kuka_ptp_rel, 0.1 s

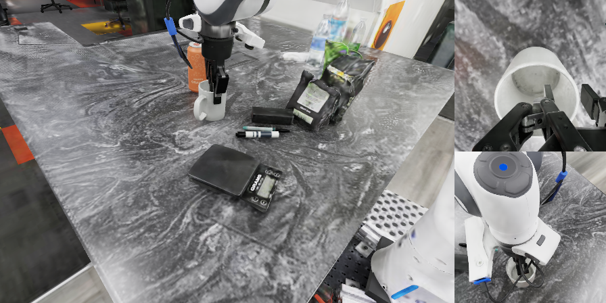R joints 18 12 -23 -108 5 119 -63, 603 -35 80, -1 -1 -100, -82 58 0, 36. Camera 221 469 420, 41 -64 -65, -81 -59 6

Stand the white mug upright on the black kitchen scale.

PTP_REL {A1 0.01, A2 -0.02, A3 -0.01, A4 -0.03, A5 -0.05, A6 0.05, A7 0.11}
GRIP(28.2)
